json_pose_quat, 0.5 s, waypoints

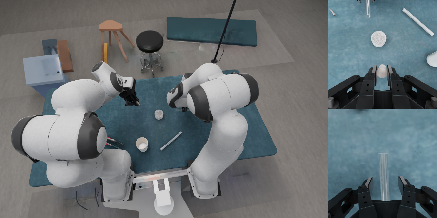R 417 -175 55, 0 1 -100, 100 -5 0, 47. L 385 131 197, -6 -42 -90, -99 11 1, 18. Camera -164 -9 1095, 48 -2 -88, -5 -100 0
{"right": {"position": [0.417, -0.175, 0.055], "rotation": [0.004, -0.724, -0.690, -0.006], "gripper": 0.047}, "left": {"position": [0.385, 0.131, 0.197], "rotation": [0.167, 0.653, -0.725, 0.142], "gripper": 0.018}}

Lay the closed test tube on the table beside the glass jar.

{"right": {"position": [0.414, -0.176, 0.023], "rotation": [0.003, -0.723, -0.691, -0.002]}, "left": {"gripper": 0.000}}
